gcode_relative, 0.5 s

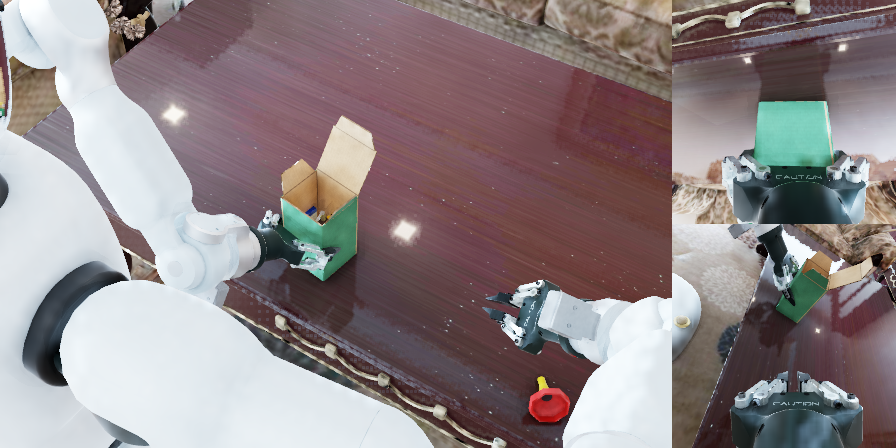R 440 -350 159, 29 68 -67, 87 11 48, 13. L 482 -37 54, 80 -15 -58, 18 98 0, 89. Camera -165 -493 1064, 52 34 -78, 54 -84 0

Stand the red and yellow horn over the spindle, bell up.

T1 G91 G1 X-9.4 Y-52.7 Z-22.5 A9.2 B4.5 C-12.3 S13.3
T2 G91 G1 X0.0 Y0.0 Z0.0 A0.0 B0.0 C0.0 S48.0
